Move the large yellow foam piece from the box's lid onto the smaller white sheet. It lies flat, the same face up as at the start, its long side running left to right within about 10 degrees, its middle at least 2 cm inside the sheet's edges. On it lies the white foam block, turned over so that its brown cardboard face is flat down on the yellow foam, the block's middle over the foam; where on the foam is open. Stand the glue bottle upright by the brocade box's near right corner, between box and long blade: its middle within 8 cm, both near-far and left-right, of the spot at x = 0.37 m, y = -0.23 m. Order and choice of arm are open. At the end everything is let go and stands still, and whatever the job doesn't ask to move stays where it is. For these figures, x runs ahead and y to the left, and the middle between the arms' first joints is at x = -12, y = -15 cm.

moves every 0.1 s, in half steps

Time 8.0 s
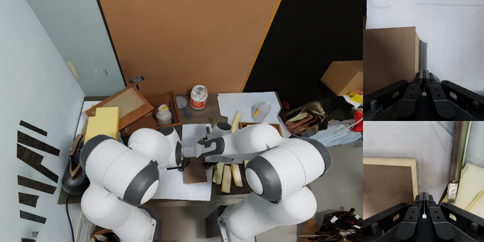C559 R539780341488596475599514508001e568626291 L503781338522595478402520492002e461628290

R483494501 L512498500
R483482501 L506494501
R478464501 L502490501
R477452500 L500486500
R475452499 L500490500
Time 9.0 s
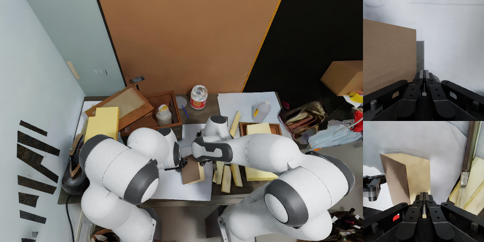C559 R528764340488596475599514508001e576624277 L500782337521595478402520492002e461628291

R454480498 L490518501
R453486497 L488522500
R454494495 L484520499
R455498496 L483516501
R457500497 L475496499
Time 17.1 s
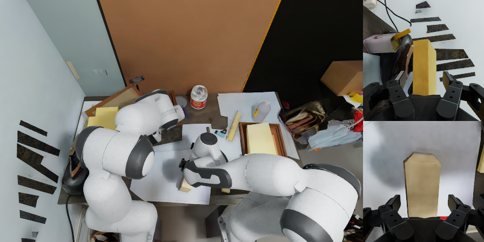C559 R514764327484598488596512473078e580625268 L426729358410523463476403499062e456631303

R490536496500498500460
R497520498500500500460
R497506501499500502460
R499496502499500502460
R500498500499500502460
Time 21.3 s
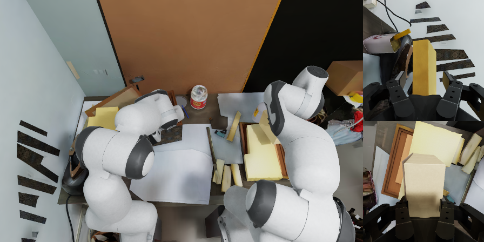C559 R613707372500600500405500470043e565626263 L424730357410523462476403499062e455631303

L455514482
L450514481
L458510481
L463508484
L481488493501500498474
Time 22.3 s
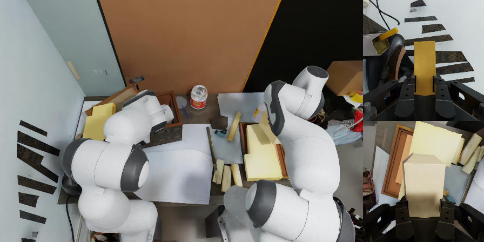C559 R613707372500600500405500470043e565626263 L413724352411523462475403498023e453627293

L501504498500500500478
L502500501500500500477
L502488501500500500477
L500474500
L500466500
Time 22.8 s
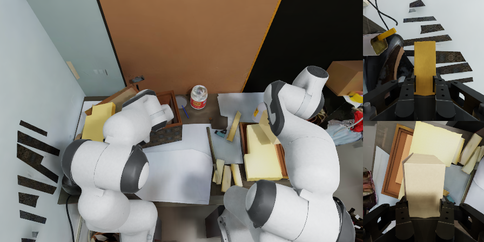C559 R613707372500600500405500470043e565626263 L413721352411523462476403498023e453627292

L502466501
L503484499
L503496499
hold
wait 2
L514500497500508500490
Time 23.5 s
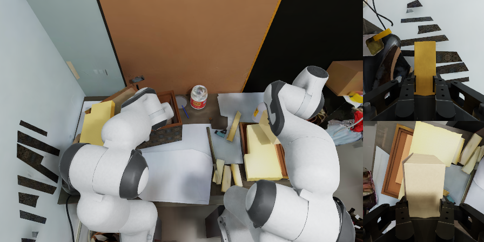C559 R613707372500600500405500470043e565626263 L413718352410523462475403498023e453626287

L528500493500518500490
L558498482500538500490
L577496474498550499490
L592494469500560500490
L596496470501562498490
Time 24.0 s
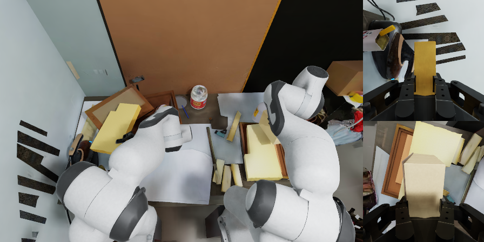C559 R613707372500600500405500470043e565626263 L432718348403523500477403508023e454625268

L597498468499564497490
L598498466498564499490
L598496466498562499490
L599500469499562497490
L595516476499558497490
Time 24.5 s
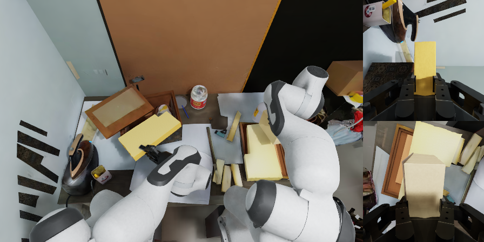C559 R613707372500600500405500470043e565626263 L460718341419525554484404521023e444630241

L591532481497556498490
L584562493494552499490
L582576504492550498490
L569598510494542499490e556470565
L564610511492536498490e591464593
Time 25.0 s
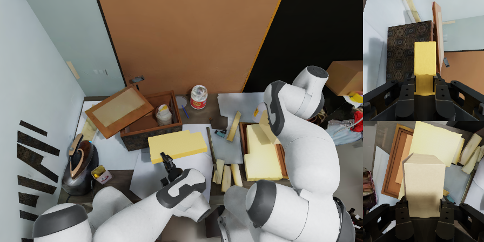C559 R613707372500600500405500470043e565626263 L481736340451531582494405532023e444630247

L548618510494526499490
L533620511497516498490
L515618507501506498490
L509620505
L503588507
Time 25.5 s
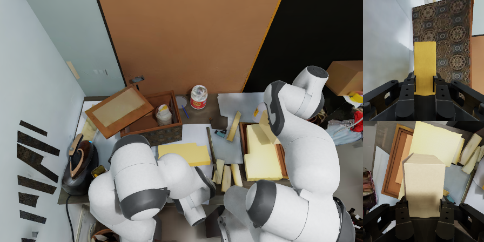C559 R613707372500600500405500470043e565626263 L486767340459533585496406535023e473631289

L502564504
L502534504
L503528499
L501516503493502500520
L500506507487502499520
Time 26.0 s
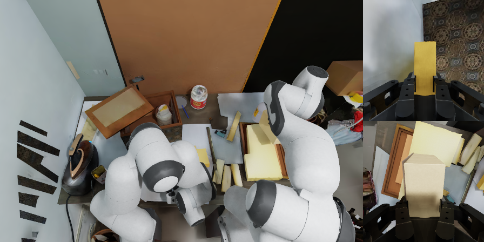C559 R613707372500600500405500470043e565626263 L487775341460535585497407537027e480639303

L500504507476502497533
L499510506470504496526
L499512506472504497523
L497510505476502497514
L498510503485502498505
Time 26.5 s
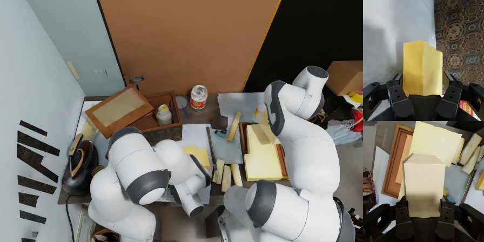C559 R613707372500600500405500470043e565626263 L487778342463554575494418556062e471631295

L499508502489502498500
L498504492
L500500481
L501498472
L503498469
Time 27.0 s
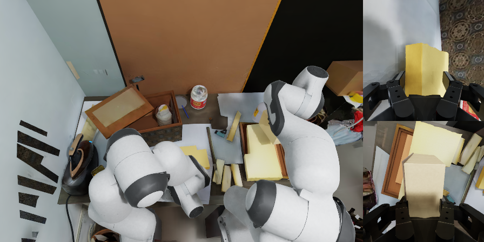C559 R613707372500600500405500470043e565626263 L487779338464557574494420559062e470631293

L500498469
L500498469
L500496481
L500496493
hold
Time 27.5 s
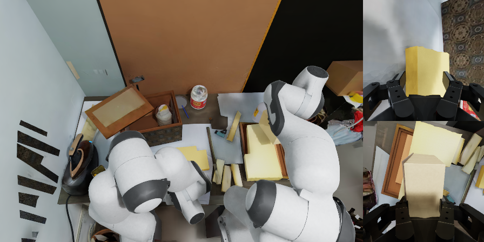C559 R613707372500600500405500470043e565626263 L488778334464557574494419559062e471630290

hold
hold
L502482504
L506464509
L517424515
L520400517500498500500
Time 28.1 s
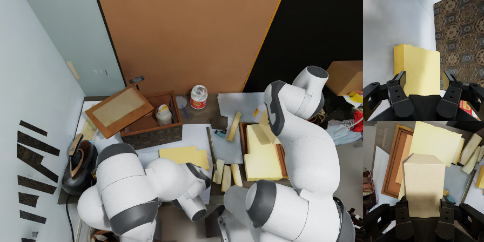C559 R613707372500600500405500470043e565626263 L490768336463556574494419559062e465627276

R483506497500500504490 L517392529499482490500
R466510493499500509490 L510402537494466482500
R426518487497500520490 L498424553486448473500
R400520483496502526490 L496432563486436466500
R377524478496502530490 L487438563488434467500
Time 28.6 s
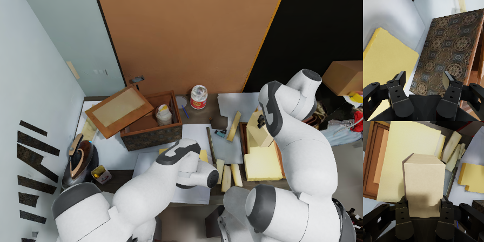C559 R597711369485599497405485471043e565626260 L490746349451570552452429551062e452626254

R374526479496502530490 L483438555487436468500
R371528477496504533490 L464442539488442469500
R373528478496504533490 L446440535489448472500
R375532477496502533490 L416444519491454476500
R375536477496502533490 L400446509493458477500
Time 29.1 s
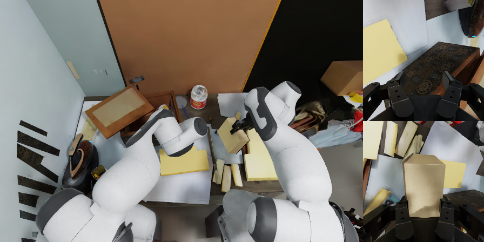C559 R564719364457590493414456475043e565627256 L476731358453586520416450522062e449626253

R379542479496504533490 L387448501494462480500
R380546481497504531490 L382450500494466480500
R383554480496502530490 L382452498494466480500
R384558483496504530490 L381450499494464480500
R388564483496504530490 L387452501493466481500
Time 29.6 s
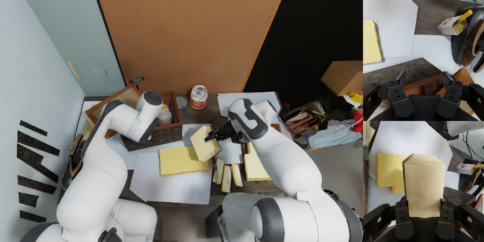C559 R533732358433574490429433480043e568626261 L445718358467594501406467492062e444629243

R391568482497504531490 L397454503494470482500
R390572480497502531490 L428468503496478488500
R394574482496504530490 L452478501495486492500
R400568483496504526490 L487494502498494496500
R408562486499504525490 L496498502
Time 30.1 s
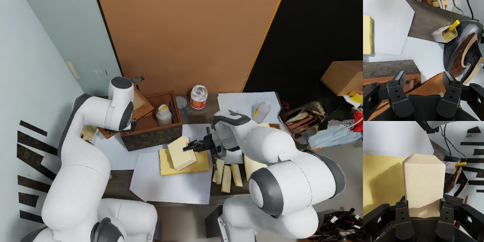C559 R506749352416553489449415485043e568625282 L430711359475597494406475479062e443629244

R433542491500502519490
R455530496500502512490
R483508501
R493500500
hold
